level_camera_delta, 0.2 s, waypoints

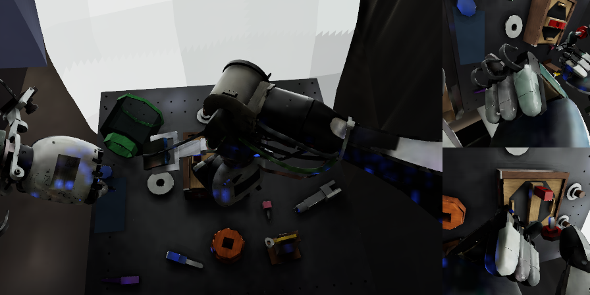R -4 572 344, 17 53 83, -20 -81 56, 25, tips 41 95 66, 43 44 72, 23 74 2, 36 73 -13, 47 71 -29. L -248 583 275, -15 99 -1, 99 15 6, 51, tips 34 -110 79, 31 -32 82, 25 -73 17, 41 -70 5, 56 -67 -8. Camera 690, 0 86 50, 100 0 0

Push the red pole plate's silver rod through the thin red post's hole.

R496508500493514501475t500501500i500499500 L500500500500500500499t500500500i500500500
